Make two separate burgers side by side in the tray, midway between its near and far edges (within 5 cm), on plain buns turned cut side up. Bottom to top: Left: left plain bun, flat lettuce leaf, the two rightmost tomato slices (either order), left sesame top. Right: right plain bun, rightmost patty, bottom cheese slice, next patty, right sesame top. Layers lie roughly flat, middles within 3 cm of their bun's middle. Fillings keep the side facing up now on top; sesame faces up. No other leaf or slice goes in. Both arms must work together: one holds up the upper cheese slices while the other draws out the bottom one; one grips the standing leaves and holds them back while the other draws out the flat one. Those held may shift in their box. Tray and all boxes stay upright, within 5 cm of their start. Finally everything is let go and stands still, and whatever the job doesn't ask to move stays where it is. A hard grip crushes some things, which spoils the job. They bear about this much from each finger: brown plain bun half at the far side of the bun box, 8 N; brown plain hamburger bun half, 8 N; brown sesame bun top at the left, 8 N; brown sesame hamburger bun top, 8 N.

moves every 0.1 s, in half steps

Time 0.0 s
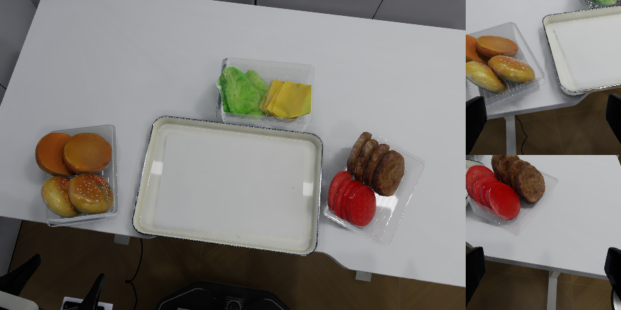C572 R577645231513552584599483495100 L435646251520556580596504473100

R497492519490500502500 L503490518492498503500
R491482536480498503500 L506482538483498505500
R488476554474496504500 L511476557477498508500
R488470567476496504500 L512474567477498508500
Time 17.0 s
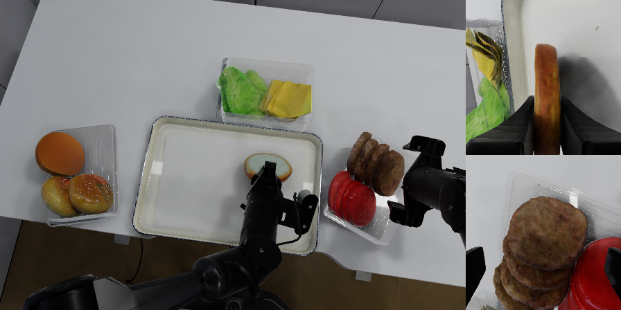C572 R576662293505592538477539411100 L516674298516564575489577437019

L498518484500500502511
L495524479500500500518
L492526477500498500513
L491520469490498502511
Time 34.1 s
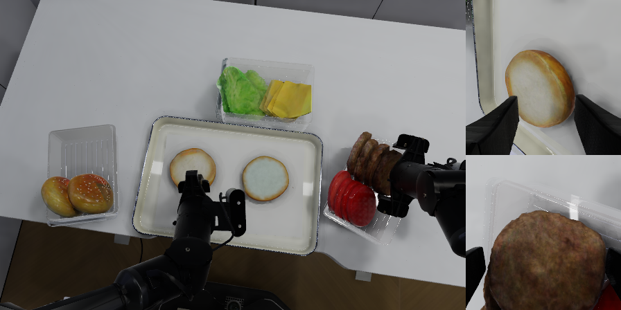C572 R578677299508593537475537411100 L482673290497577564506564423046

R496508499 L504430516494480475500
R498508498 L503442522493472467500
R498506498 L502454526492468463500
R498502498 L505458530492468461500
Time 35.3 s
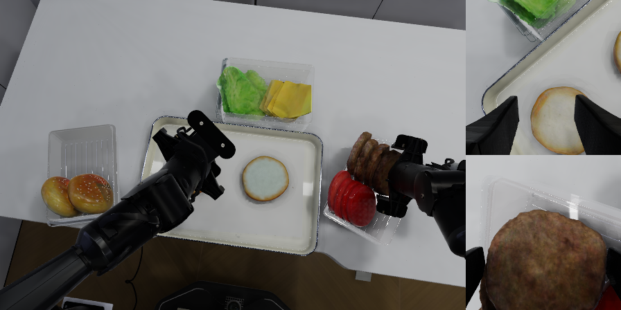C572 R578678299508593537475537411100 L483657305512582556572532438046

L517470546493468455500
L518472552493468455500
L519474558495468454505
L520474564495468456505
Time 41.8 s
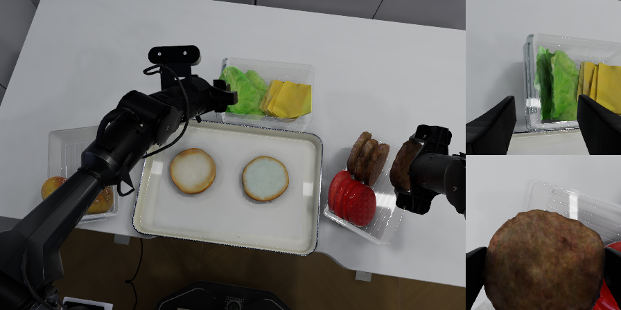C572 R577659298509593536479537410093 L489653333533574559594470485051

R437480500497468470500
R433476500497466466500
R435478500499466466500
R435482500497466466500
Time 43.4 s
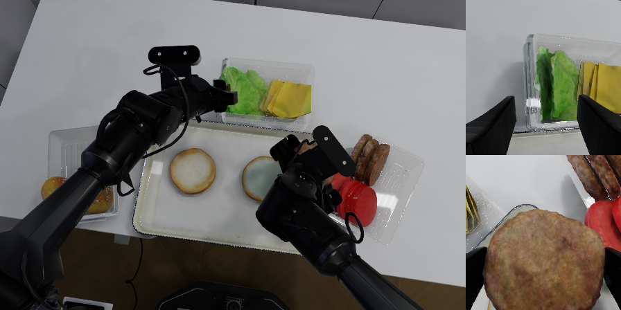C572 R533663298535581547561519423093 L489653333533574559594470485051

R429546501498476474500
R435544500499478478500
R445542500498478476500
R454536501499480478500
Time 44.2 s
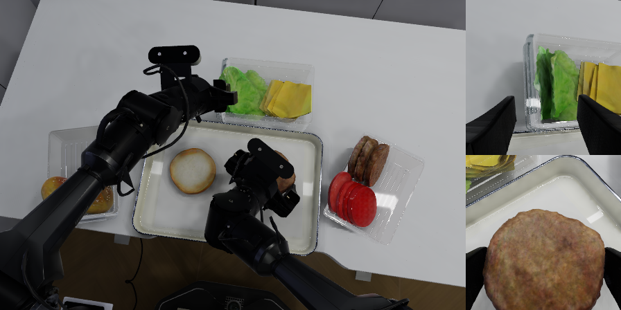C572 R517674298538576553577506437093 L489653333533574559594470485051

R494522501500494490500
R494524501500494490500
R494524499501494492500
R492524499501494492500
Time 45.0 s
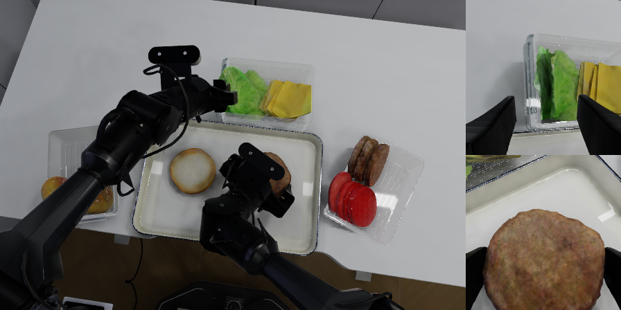C572 R516678298540574555580502439093 L489653333533574559594470485051

R498514498
R498514498
R498512498
R500512498
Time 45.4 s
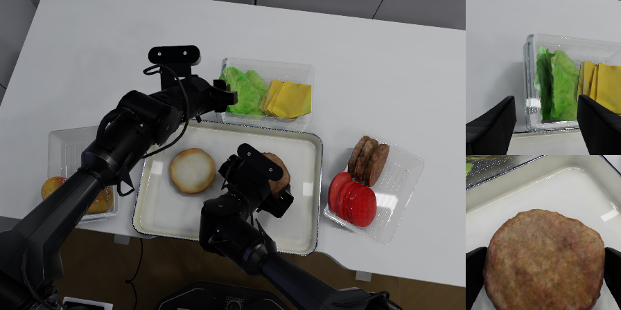C572 R515679298540573555580502440093 L489653333533574559594470485051

R500508498
R500504498
hold
R500500500500500498514
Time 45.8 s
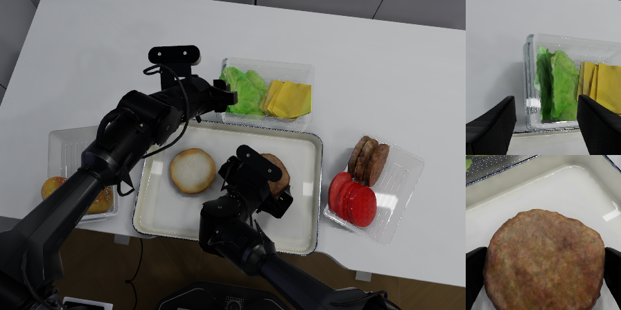C572 R515680298540573555580501440094 L489653333533574559594470485051

R502500500500500498508
R502500500500500500505
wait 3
R502466500
R502434500
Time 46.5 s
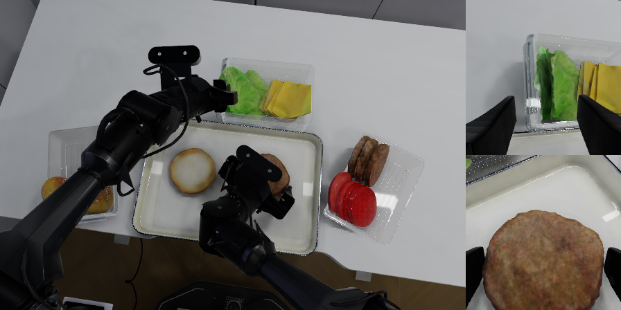C572 R515679298541573555580500441099 L489653333533574559594470485051

R518418522495488509495
R533414543491476518495
R544428560487472522492
R546442564487470522492
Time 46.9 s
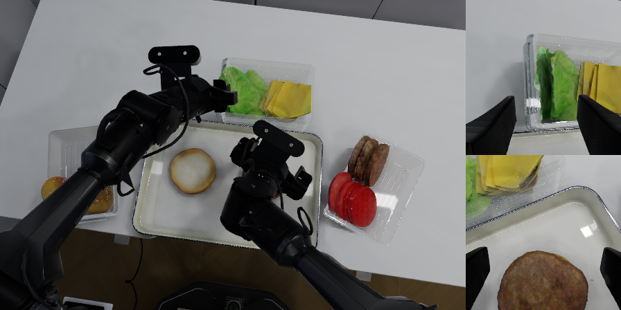C572 R521667304529578555586504449091 L489653333533574559594470485051

R537456555489472520492
R531454558491472522492
R527448559493472523492
R527446557495474523492
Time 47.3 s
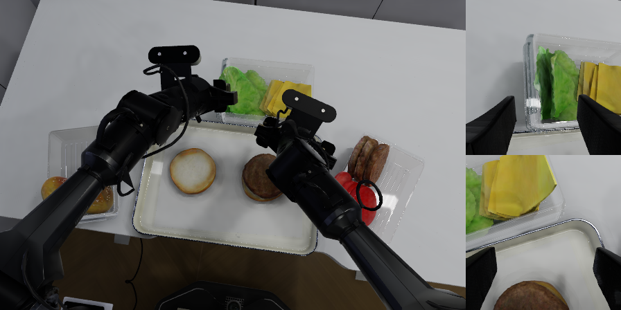C572 R528662313513585551592509461079 L489653333533574559594470485051

R516456540498480516492
R511460533500484514492
R511462531502486514492
R511464531502486512492
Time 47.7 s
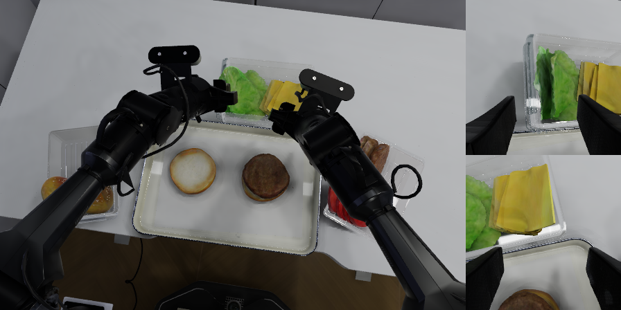C572 R531657318503587549594515468067 L489653333533574559594470485051

R513468528502488512492
R510474525500490510492
R507482519499492508492
R507486517499492506492
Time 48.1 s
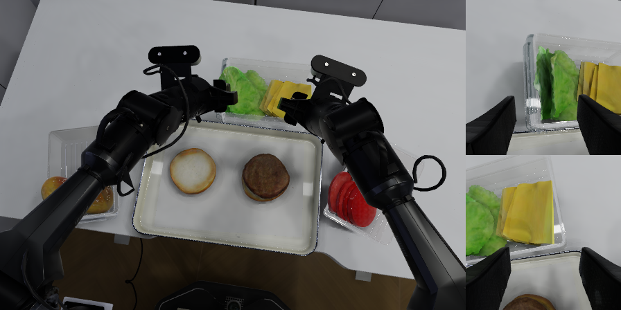C572 R533654321497587549594519473056 L489653333533574559594470485051

R506486515499494506493
R509484517499494506500
R506484515499496506500
R504488512
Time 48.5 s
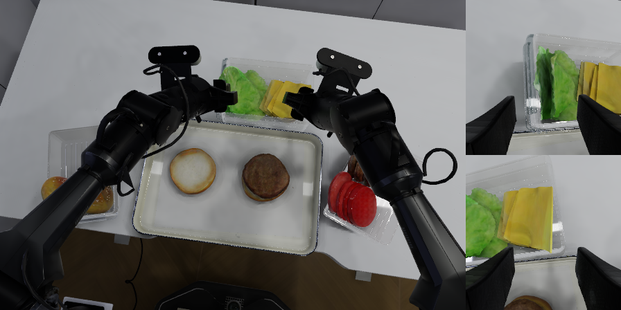C572 R535653323494588548595520475051 L489653333533574559594470485051

R501492506
R499492506
R499492506
R499492506
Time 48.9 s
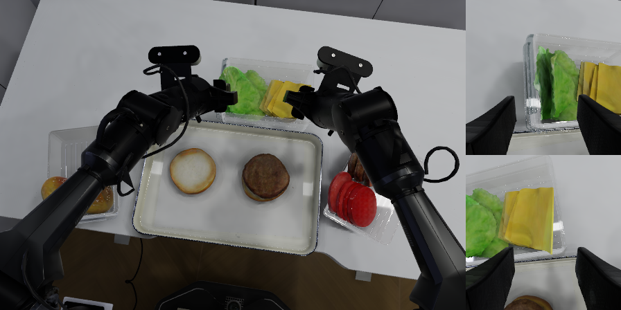C572 R535653323493588547595521475051 L489653333533574559594470485051

R501494504
R500496502
hold
hold
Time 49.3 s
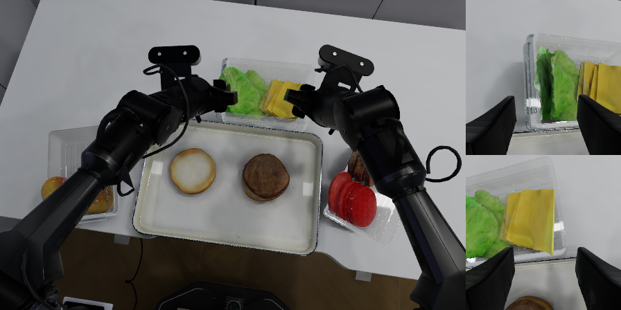C572 R535652324492588548594522476051 L489653333533574559594470485051

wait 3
R497518523497494496508
R495538545493490493508
R497540543491490493500
R488546530491494491500
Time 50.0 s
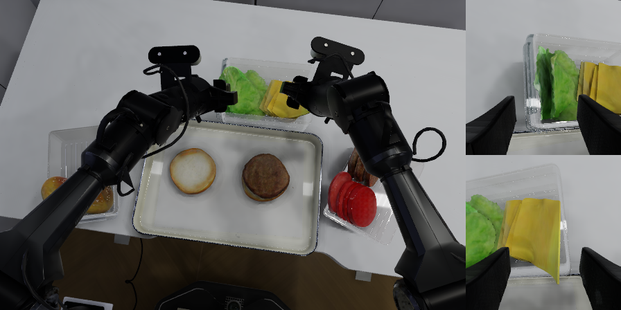C572 R534657330492589545596519479058 L489653333533574559594470485051

R479544519492498487500
R472542514492500485500
R469542511491500483500
R478530503494500489500
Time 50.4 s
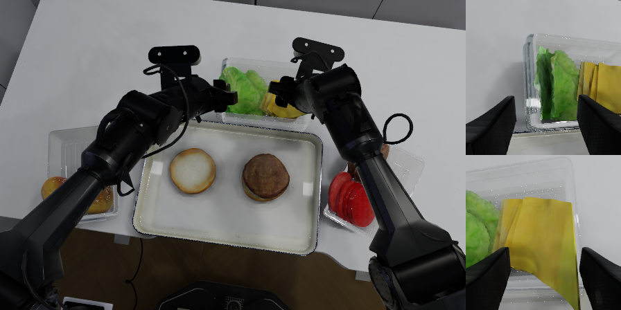C572 R530664333498591541597511480058 L489653333533574559594470485051

R486528500496502488500
R490526500496502488500
R494520501496502490500
R496520499495500493500
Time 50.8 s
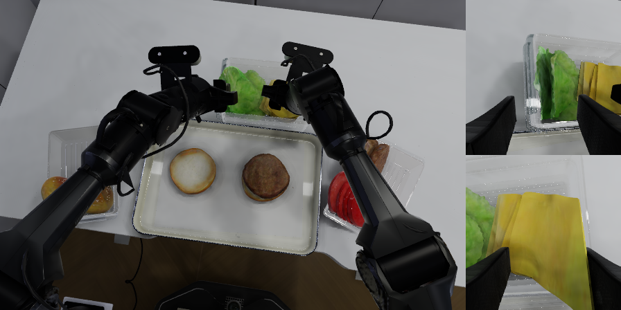C572 R529668334503592539598506480058 L489653333533574559594470485051

R494518499495500495500
R494518499495500497500
R495514497
R495514497496500499500
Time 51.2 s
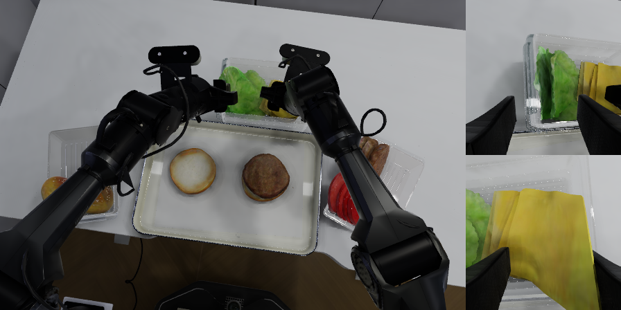C572 R529671334504593536598504479058 L489653333533574559594470485051

R493516497494500501500
R491518495494500501500
R491516495494500503500
R493510495
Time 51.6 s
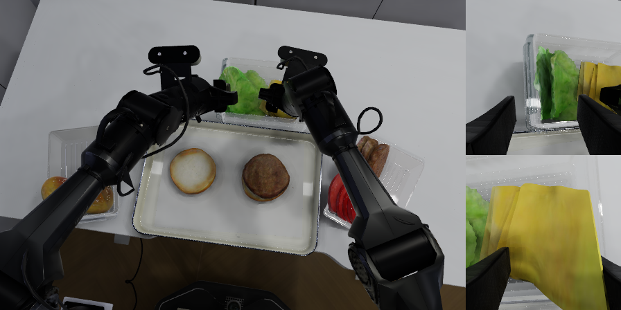C572 R528673334503594534598504479058 L489653333533574559594470485051

R493504497
R497502496
R497502496
R497502496
R497502496
R497502496
R498502498
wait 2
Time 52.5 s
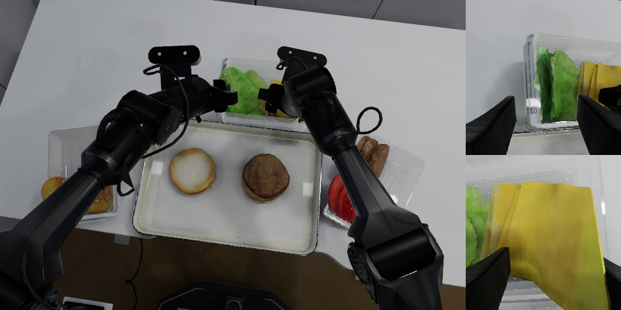C572 R528673333503594533598505479058 L489653333533574559594470485051

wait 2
R496508501496504511495
R492514501493508519495
R492514501495508517500
R492510503494510525493
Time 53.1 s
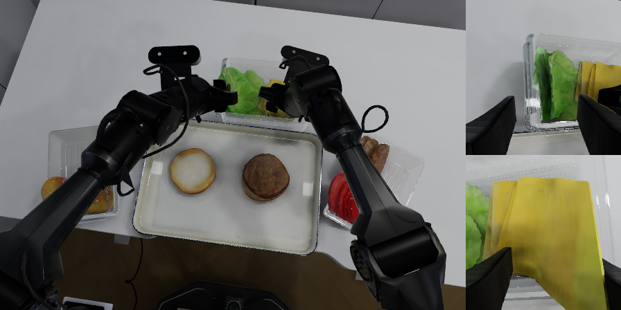C572 R527674333497595531596511476052 L489653333533574559594470485051

R488508504495512533495
R487506506494514539492
R485504506495514543492
R483504507495512543492
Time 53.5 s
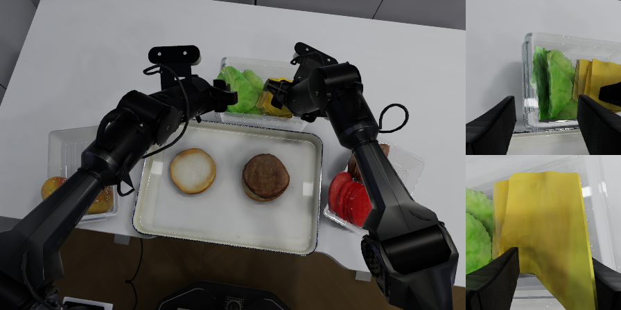C572 R525674334479594528590530468042 L489653333533574559594470485051

R481504507495510543492
R484502504496506529492
R490500504498504516495
R496500503501502506500
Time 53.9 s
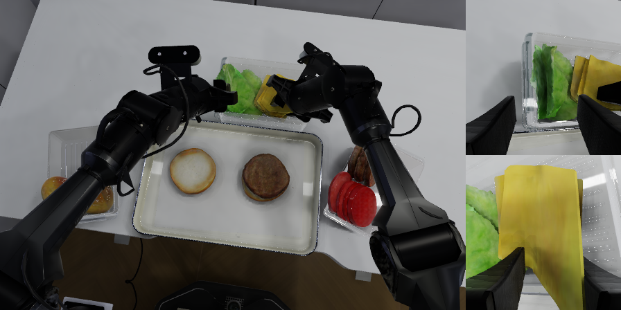C572 R523674334466590527583542463033 L489653333533574559594470485051

R501502504
R503502504
R503502504
R503500504
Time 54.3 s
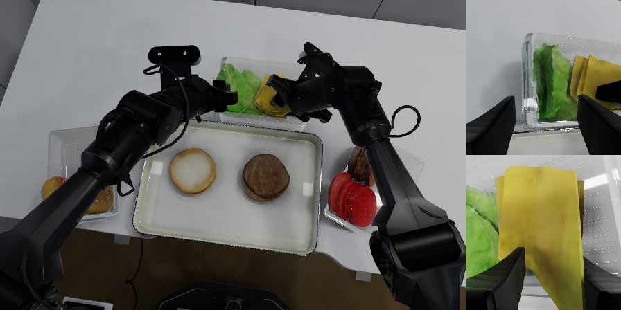C572 R523675335466590527583543463033 L489653333533574559594470485051

R502500502
hold
R508500499500500500495
R512500496500500500495
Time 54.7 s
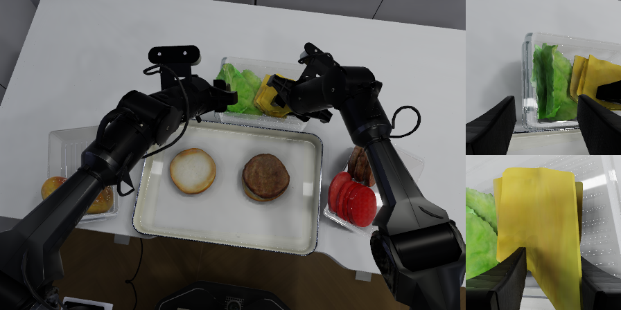C572 R523675335466590528582543463030 L489653333533574559594470485051

R512498496500500500490
R510496496500500500490
R508494497500500500490
R508494497500500498490
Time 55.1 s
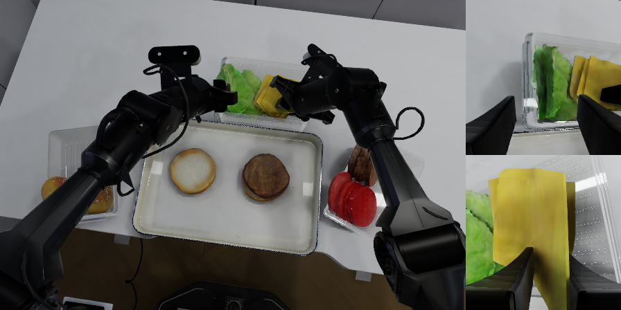C572 R524675334465590527582543463018 L489653333533574559594470485051

R506494497500498498491
R506496497500498498492
R506498497500498498493
R506500497500498498493
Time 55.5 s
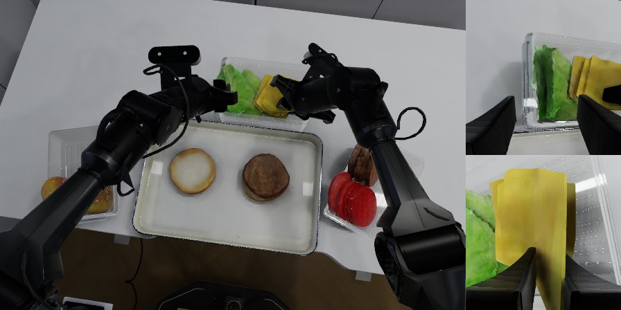C572 R524674334465589528582544463014 L489653333533574559594470485051

R506500497500498498495
R506500497498500498495
R504500497498500498505
R504500497
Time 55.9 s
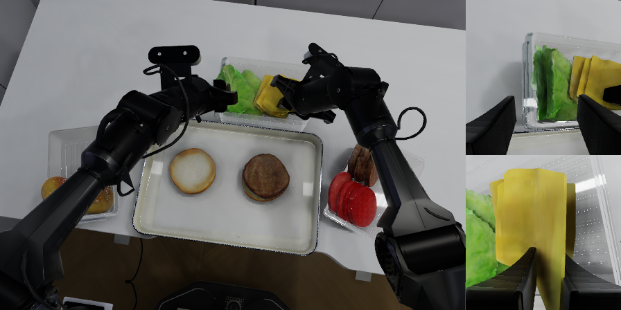C572 R524674334465589528582544463013 L489653333533574559594470485051

hold
R504488497502500500500
R508478497506500501500
R512470496510498500500
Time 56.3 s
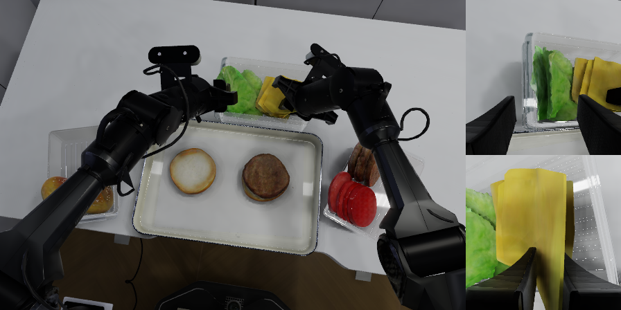C572 R526673333465590527582543463013 L489653333533574559594470485051

R512466498514496502500
R511460504519494503500
R509454507519494507500
R509446507520492509500
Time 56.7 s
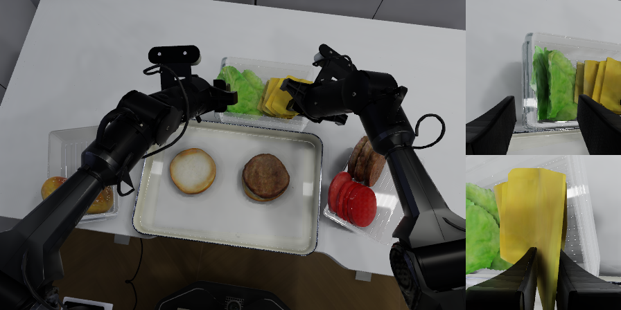C572 R529670331464588530584545469013 L489653333533574559594470485051

R509440507520490509500
R504452510515492508500
R497468509511496506500
R493480507507500505500
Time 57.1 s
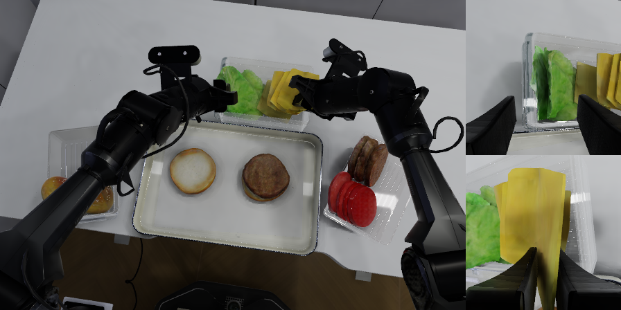C572 R531665332460586533584549475012 L489653333533574559594470485051

R491482505507500503500
R493482505507500503500
R491482505507500503500
R493486505507500503500
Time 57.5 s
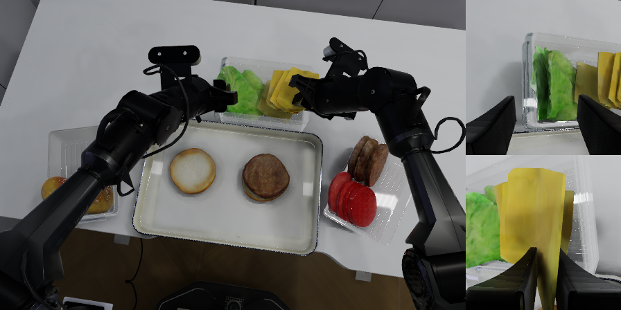C572 R531664332460585534583549476012 L489653333533574559594470485051

R495490507
R495496505
R496498503
hold
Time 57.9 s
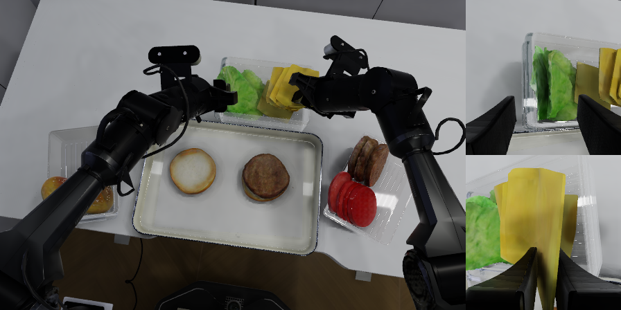C572 R530663332459584536583550476012 L489653333533574559594470485051

hold
hold
R508476497507490505500
R515454494514480510500
R532450487516480510500 L529494491501508506500
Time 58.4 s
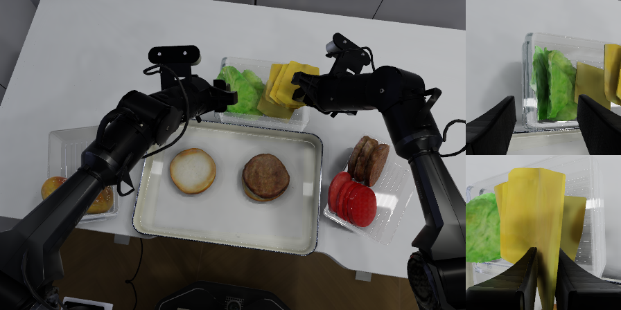C572 R530660332455582537583553482012 L489653333533574559594470485051

R550458482513486508500 L556490481500514512500
R548474480507490505500 L561492478500516514500
R559488477505496503500 L564508480499518518510
R570496471504500501500 L563518486499516518510
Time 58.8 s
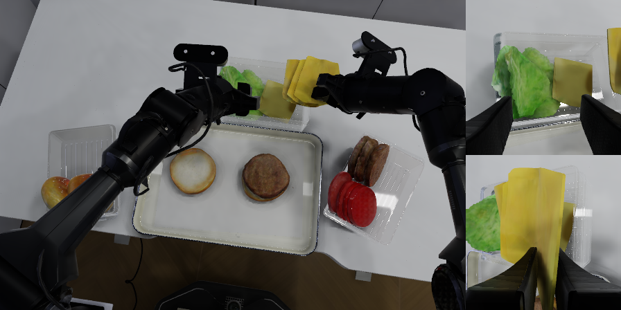C572 R539653329450577540581558491012 L500650331534575556594476476058

R570500471504502499500 L555522489499514518505
R575496474506504499500 L554528494498514516516
R575496476508506499500 L554532498498514516516
R572496479508506499500 L551532500498514516508
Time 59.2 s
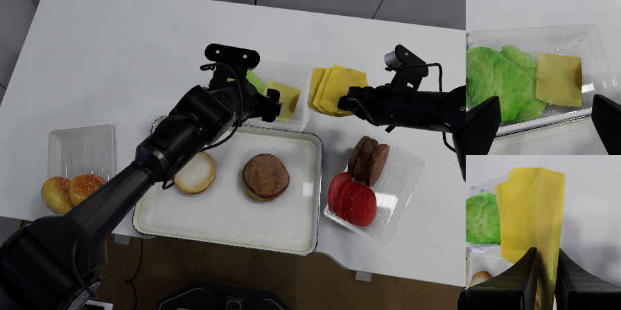C572 R551653325451575544581558492012 L509654331532578553594483469076

R550498486504504499500 L534526499500510512500
R541498490504504499500 L526522500500508510516
R537498488 L524518500500508510515
R537498488 L524518500500508510507
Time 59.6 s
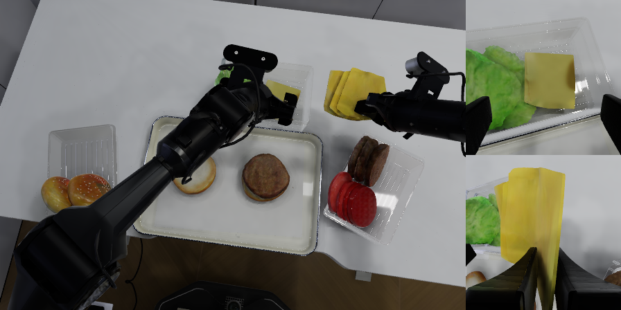C572 R558652323452574547582557492012 L514656331531580552593486466091

R533498491502502502500 L522518499502508510500
R527500490 L520516497502508510500
R522502488 L516514498501508508500
R521502489500502500500 L514514498501506508500
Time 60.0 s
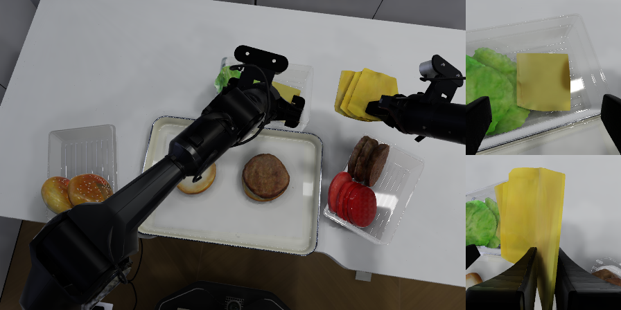C572 R562652322453573549581557492012 L517658331530580551592489463091

R519500489 L512514498501506508500
R519500489 L514514498499506508500
R515500492 L512512498499506506500
R511502492 L506510497501504506500
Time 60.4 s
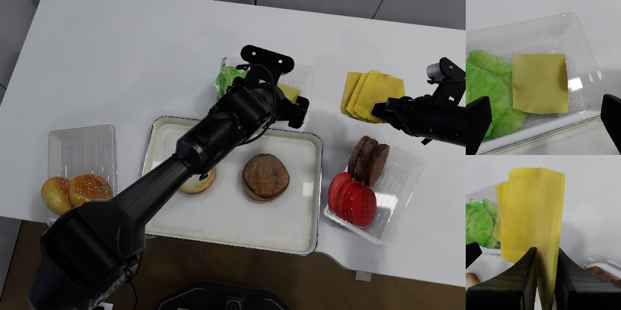C572 R565651321454573550582557492012 L519659331530581551592490462091

R505504493 L504508497
R501504494 L503508495
R501502496 L501508496
R501502496 L502508498
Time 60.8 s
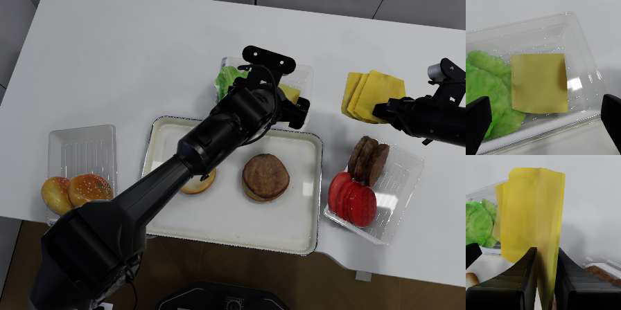C572 R565651321454573550582557492012 L519659331530581551592491461091

R501502496 L502508498
L500506498
hold
hold
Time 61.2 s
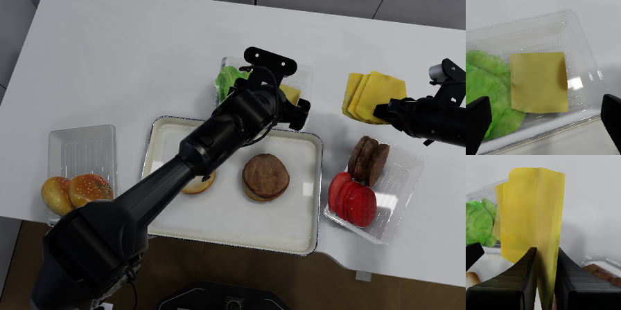C572 R565651320454573549581557491012 L519660331529581551591492460091

hold
hold
L512518522499500504495
L523532545500500510495
L524536551500500512492
